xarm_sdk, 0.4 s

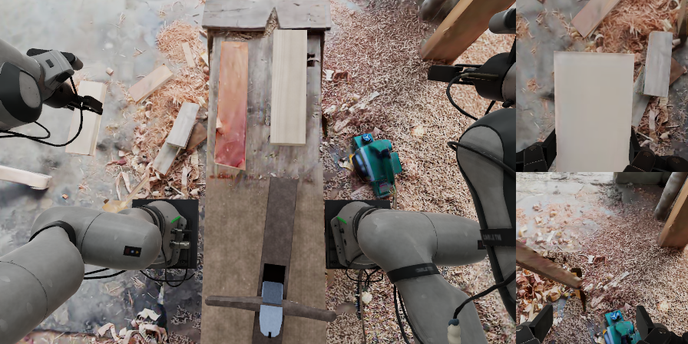R 350 -401 658, 50 -1 -87, -2 -100 0, 89. L 348 521 408, -1 -2 -100, -13 -99 2, 72. Camera 88 9 1175, 9 -1 -100, 0 -100 1
right.set_servo_cartesian([350.3, -401.0, 657.9, -180.0, -30.1, -1.3])
right.set_gripper_position(850)
left.set_servo_cartesian([347.7, 521.2, 408.5, 179.0, 0.4, -7.7])
left.set_gripper_position(684)

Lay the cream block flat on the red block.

left.set_servo_cartesian([395.0, 451.0, 503.5, 178.8, 0.8, -6.0])
left.set_gripper_position(301)
